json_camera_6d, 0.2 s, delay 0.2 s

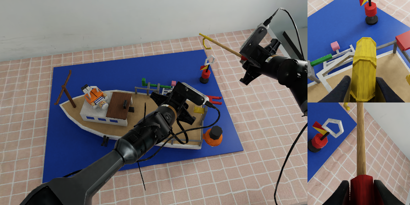R 292 -135 704, -10 -31 95, 57 -80 -20, 21. L 79 -5 711, 34 -26 90, 82 56 -14, 20. Camera 779, 0 -54 -84
{"right": {"position": [0.292, -0.135, 0.704], "rotation": [-0.815, -0.521, -0.253, 0.571, -0.796, -0.200], "gripper": 0.021}, "left": {"position": [0.079, -0.005, 0.711], "rotation": [0.466, -0.788, -0.402, 0.818, 0.557, -0.144], "gripper": 0.020}}

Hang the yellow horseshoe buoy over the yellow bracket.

{"right": {"position": [0.293, -0.136, 0.703], "rotation": [-0.806, -0.531, -0.263, 0.584, -0.786, -0.203], "gripper": 0.000}, "left": {"position": [0.094, 0.021, 0.708], "rotation": [0.145, -0.941, -0.306, 0.982, 0.174, -0.070], "gripper": 0.000}}
